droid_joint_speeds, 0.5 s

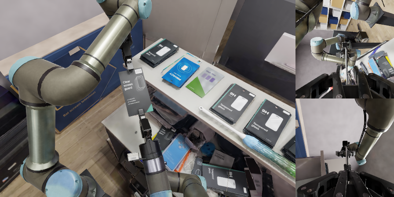R joints 126 -54 115 -264 -68 101, 373 255 356, 47 80 37, -17 -33 93, 3. L joints 107 -59 45 -15 -129 72, 459 404 428, -47 -80 -37, 19 32 -93, 35. Camera 151 -1 913, 42 41 -81, 70 -71 0

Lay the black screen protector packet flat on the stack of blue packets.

[0.04, -0.07, 0.01, 0.14, -0.14, -0.09, 1.00, 0.03, 0.03, -0.15, -0.03, 0.07, -0.08, 0.60]
